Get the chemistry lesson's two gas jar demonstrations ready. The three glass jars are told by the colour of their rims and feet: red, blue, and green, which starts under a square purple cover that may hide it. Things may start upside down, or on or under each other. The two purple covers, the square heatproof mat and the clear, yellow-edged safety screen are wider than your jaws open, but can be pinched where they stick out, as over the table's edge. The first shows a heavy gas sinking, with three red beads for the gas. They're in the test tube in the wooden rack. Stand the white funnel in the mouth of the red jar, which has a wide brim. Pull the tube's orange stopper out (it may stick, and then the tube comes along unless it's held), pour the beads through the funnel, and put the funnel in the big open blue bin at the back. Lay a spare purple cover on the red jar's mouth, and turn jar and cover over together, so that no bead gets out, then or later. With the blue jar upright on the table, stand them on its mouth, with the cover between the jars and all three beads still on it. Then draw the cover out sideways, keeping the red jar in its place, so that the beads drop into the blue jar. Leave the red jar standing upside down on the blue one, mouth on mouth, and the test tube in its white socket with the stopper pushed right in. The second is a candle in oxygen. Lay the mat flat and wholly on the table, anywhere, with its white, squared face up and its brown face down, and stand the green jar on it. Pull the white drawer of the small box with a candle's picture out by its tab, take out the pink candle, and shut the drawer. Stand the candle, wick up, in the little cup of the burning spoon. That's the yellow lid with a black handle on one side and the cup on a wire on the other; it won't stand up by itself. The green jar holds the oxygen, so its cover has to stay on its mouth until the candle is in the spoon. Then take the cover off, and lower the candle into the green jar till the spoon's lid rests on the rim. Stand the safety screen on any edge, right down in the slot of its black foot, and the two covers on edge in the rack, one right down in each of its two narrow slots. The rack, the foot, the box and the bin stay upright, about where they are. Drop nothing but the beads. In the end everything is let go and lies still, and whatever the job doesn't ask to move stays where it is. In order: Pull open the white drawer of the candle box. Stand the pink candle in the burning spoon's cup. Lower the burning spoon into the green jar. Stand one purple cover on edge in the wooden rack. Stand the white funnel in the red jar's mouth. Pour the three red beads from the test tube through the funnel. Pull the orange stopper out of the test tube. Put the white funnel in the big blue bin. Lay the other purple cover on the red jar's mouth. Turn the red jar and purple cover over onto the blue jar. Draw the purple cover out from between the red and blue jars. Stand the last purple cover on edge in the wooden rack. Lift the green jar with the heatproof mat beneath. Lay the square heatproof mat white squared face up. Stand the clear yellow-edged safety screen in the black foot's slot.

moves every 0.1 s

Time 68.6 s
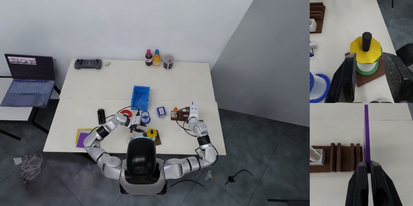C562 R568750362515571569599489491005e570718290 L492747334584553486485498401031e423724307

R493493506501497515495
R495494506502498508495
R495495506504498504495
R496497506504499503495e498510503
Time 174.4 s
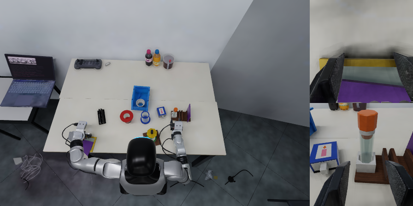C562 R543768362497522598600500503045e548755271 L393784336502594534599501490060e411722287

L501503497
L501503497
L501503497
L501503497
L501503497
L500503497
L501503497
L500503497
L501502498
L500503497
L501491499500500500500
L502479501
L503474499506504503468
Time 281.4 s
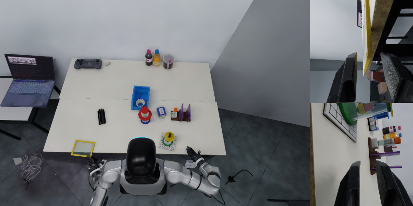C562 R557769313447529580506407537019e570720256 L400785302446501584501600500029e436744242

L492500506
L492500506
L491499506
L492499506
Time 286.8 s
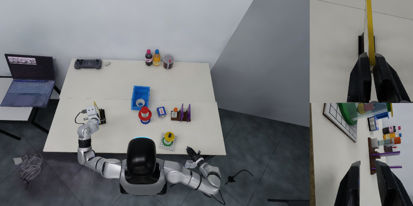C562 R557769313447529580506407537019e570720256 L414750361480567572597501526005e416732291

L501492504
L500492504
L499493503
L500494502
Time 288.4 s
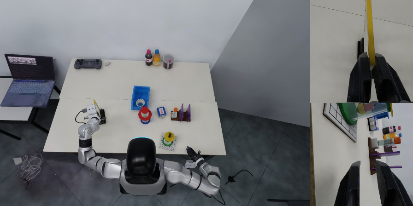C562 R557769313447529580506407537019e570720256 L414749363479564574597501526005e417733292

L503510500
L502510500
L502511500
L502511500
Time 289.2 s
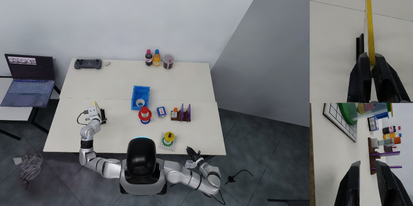C562 R557769313447529580506407537019e570720256 L415754363480564574597501526005e417735290

L502504500
L502503500
L502503499
L502503499
L501503499
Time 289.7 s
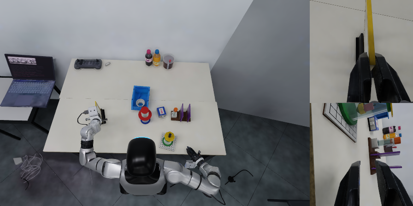C562 R557769313447529580506407537019e570720256 L415754363480564574597501525005e417735290

L501502500
hold
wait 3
L500502500
L500505500
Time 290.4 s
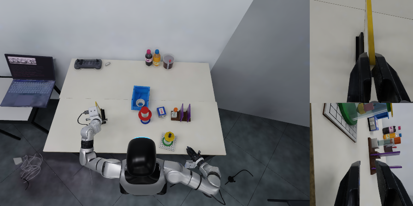C562 R557769313447529580506407537019e570720256 L415755363480564574597501525005e417735290

L499507500
L499508500
L499505500500499500522
L499502500500499500522
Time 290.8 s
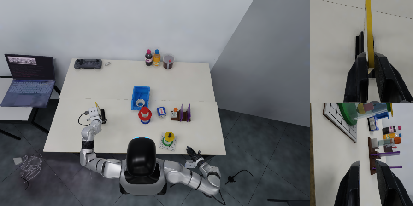C562 R557769313447529580506407537019e570720256 L415756363480564574597500526016e418736289

L500502499499500500516
L500502499
L500502499
L500502498
L500503498
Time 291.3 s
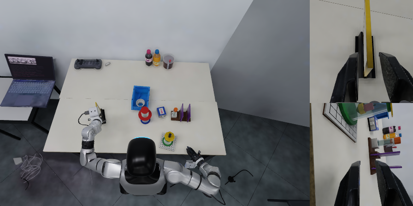C562 R557769313447529580506407537019e570720256 L415756363480564574597500526025e418736289

L500502499
hold
L502496492
L504490486
L507482480
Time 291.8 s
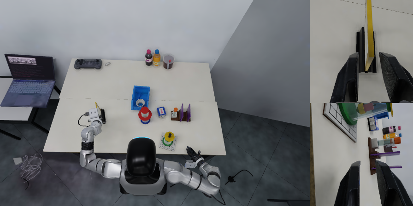C562 R557769313447529580506407537019e570720256 L416756360479565573596501526025e417737288

L508477479
L507479481502501500535
L507482484502501500535
L504489490501501500522
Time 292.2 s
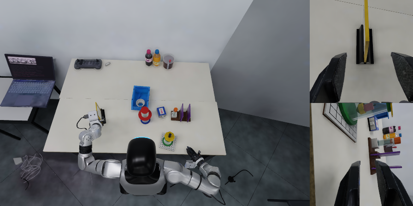C562 R557769313447529580506407537019e570720256 L418750353480564574597501526057e416736285

L503493496501500500505
L500497499
hold
hold
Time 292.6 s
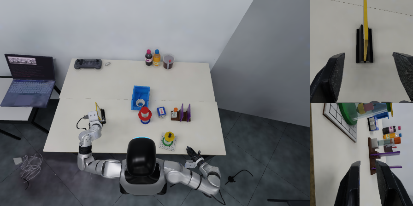C562 R557769313447529580506407537019e570720256 L418749353479564574597502526059e416736285

hold
hold
hold
hold
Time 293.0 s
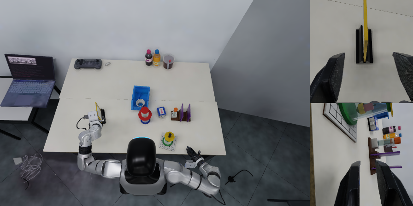C562 R557769313447529580506407537019e570720256 L418749353479564574597501526059e416736285

hold
hold
hold
hold
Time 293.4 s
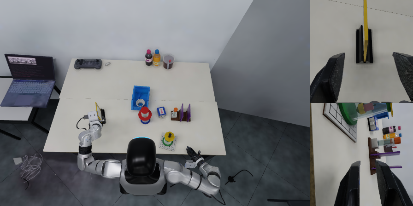C562 R557769313447529580506407537019e570720256 L418749353479564574597501526059e416736284

hold
hold
hold
hold
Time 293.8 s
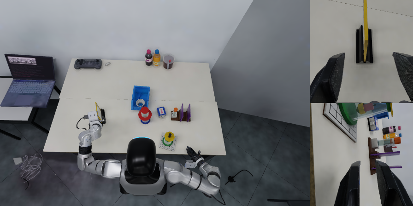C562 R557769313447529580506407537019e570720256 L418749353479564574597501526059e416736284

done
